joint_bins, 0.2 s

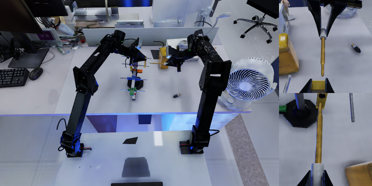R joints -3 117 104 -62 -47 -85, 450 -201 153, 18 70 -69, 98 -10 15, 14. L joints -23 146 146 -55 60 53, 467 -64 184, -11 -91 -39, -99 11 1, 15. Camera -195 -25 835, 54 0 -84, -3 -100 -1

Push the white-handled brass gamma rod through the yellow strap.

131 128 127 130 129 132 0 128 128 128 128 128 128 0
